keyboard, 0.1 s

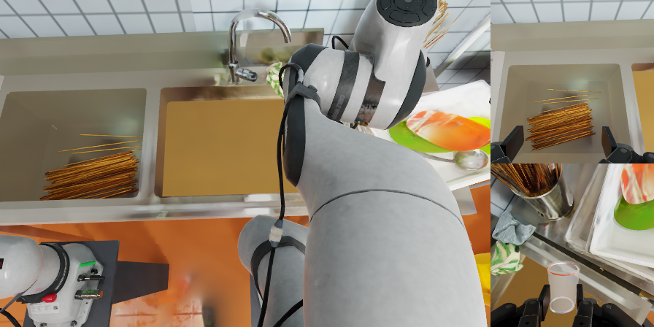R 251 587 388, 18 95 26, 53 13 -84, 34. L -564 493 343, -2 89 45, 100 1 1, 90. Camera 882, 0 94 35, 100 0 0

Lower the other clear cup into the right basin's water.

R> a20 f10 w7 k1
